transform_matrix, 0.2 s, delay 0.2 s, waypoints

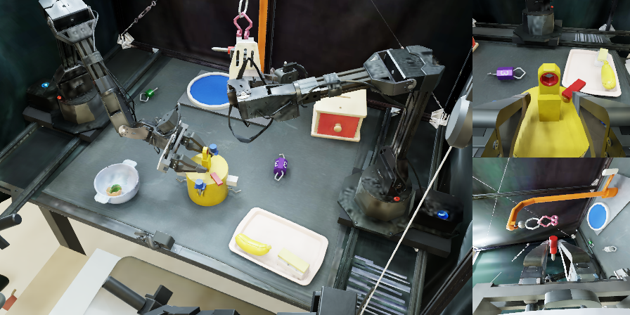R 16 -64 385, 91 40 -12, -13 1 -99, 16. L -114 -24 122, 13 -95 -30, -99 -13 1, 49. Camera -772 -386 948, 62 26 -74, 39 -92 0
right matrix: 0.398 -0.133 0.908 0.016 -0.915 0.008 0.403 -0.064 -0.061 -0.991 -0.119 0.385; gripper: 0.016
left matrix: 0.050 -0.991 0.126 -0.114 -0.293 -0.135 -0.946 -0.024 0.955 0.010 -0.298 0.122; gripper: 0.049

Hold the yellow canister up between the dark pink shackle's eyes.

right matrix: 0.395 -0.141 0.908 0.016 -0.916 0.014 0.401 -0.064 -0.069 -0.990 -0.123 0.385; gripper: 0.000
left matrix: 0.052 -0.990 0.128 -0.113 -0.295 -0.138 -0.945 -0.024 0.954 0.012 -0.300 0.123; gripper: 0.007
